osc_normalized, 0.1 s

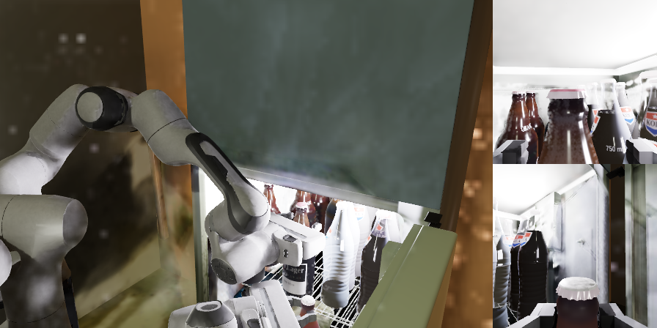R 514 -423 133, 96 -27 4, -27 -96 1, 30. L 636 -220 224, 94 32 8, 32 -95 -2, 76. Camera 84 -994 684, 43 85 -31, 89 -45 0

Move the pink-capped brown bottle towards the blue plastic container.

[0.000, 0.000, 0.000, 0.000, 0.000, 0.000, 1.00, -0.046, -0.008, 0.024, 0.002, -0.003, 0.025, -1.00]
